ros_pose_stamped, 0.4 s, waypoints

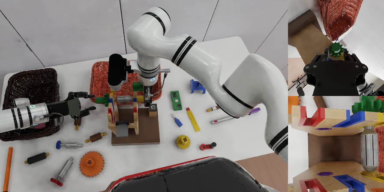R 404 -35 179, 2 1 -100, 99 -17 2, 35. L 421 156 192, 25 -85 -46, 75 -13 65, 36. Camera 112 38 792, 44 -10 -89, -21 -98 0
right_pose: {position: {x: 0.4038, y: -0.0349, z: 0.1793}, orientation: {x: 0.763, y: 0.646, z: 0.010, w: 0.002}}
right_gripper: {position: 0.0348}
left_pose: {position: {x: 0.4213, y: 0.1564, z: 0.1922}, orientation: {x: 0.743, y: 0.423, z: -0.117, w: 0.506}}
left_gripper: {position: 0.0356}

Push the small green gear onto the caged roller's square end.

right_pose: {position: {x: 0.4038, y: -0.0336, z: 0.1799}, orientation: {x: 0.761, y: 0.648, z: 0.014, w: -0.002}}
right_gripper: {position: 0.0502}
left_pose: {position: {x: 0.4216, y: 0.1567, z: 0.1929}, orientation: {x: 0.741, y: 0.424, z: -0.117, w: 0.507}}
left_gripper: {position: 0.0348}
